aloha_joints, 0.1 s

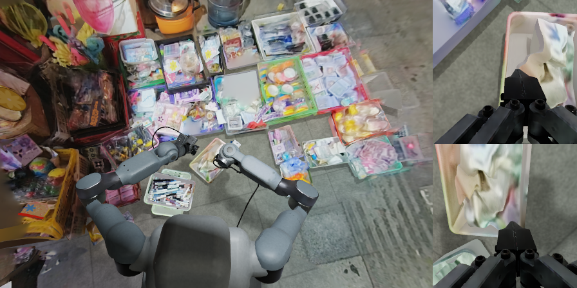R joints -15 57 -42 95 144 2 77, 428 -62 208, 7 12 -99, -57 -81 -14, 0. L joints 13 -46 51 -89 -79 34 -11, 525 66 203, 37 -43 -82, -58 -80 15, 0. Camera 79 -36 1576, 32 0 -95, 5 -100 2
[0.226, -0.801, 0.889, -1.560, -1.375, 0.601, -0.189, 0.00, -0.254, 1.002, -0.740, 1.655, 2.519, 0.043, 1.349, 0.00]

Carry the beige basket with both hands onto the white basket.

[0.225, -0.798, 0.889, -1.559, -1.374, 0.600, -0.189, 0.00, -0.254, 1.002, -0.740, 1.656, 2.519, 0.044, 1.350, 0.00]
